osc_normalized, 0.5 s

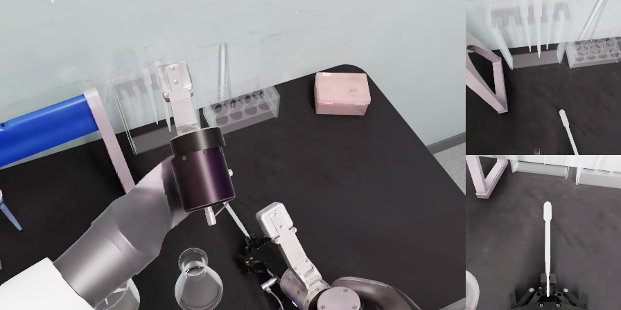R 487 -68 20, 82 22 -53, 26 -97 1, 3. L 553 14 168, 48 -3 -88, -3 -100 2, 23. Camera 183 73 796, 53 -18 -83, -32 -95 0

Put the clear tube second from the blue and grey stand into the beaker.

[-0.426, -0.067, 0.003, 0.005, -0.020, -0.085, 1.00, -0.123, -0.249, -0.320, -0.004, 0.250, 0.166, 0.32]
